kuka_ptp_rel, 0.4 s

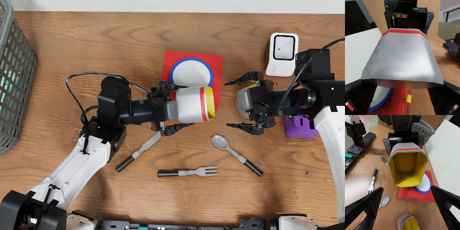R joints 1 82 75 -66 -59 -96, 283 -109 267, 15 85 -50, 93 5 37, 91. L joints -17 82 42 21 59 36, 296 -4 237, 19 -97 -17, -93 -12 -34, 83. Camera 27 26 893, 35 1 -94, 0 -100 -1

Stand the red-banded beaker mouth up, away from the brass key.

R: PTP_REL {A1 -0.03, A2 -0.04, A3 0.00, A4 -0.09, A5 -0.01, A6 -0.05}
L: PTP_REL {A1 0.02, A2 -0.30, A3 0.11, A4 -0.89, A5 -0.05, A6 0.03}
L: GRIP(42.5)
